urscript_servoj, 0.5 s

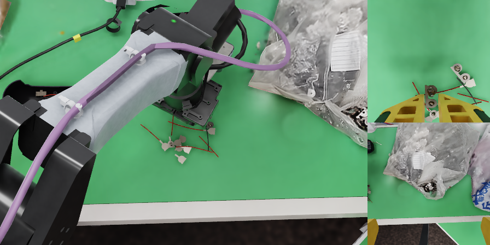R joints -13 78 98 -83 -6 -10, 277 -277 308, 46 -1 -89, -2 -100 -1, 93. L joints -35 116 85 -54 0 -4, 326 1 42, 7 -5 -100, -52 -85 0, 8. Camera 18 1 856, 33 0 -94, -3 -100 -1
servoj([-0.2238, 1.3563, 1.7135, -1.4550, -0.0966, -0.1754]) # right
rq_move(0) # right
servoj([-0.6158, 2.0328, 1.4873, -0.9368, -0.0061, -0.0695]) # left
rq_move(232) # left

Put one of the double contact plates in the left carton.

servoj([-0.5763, 1.8678, 1.3853, -0.9715, -0.0095, -0.0302]) # left
rq_move(255) # left
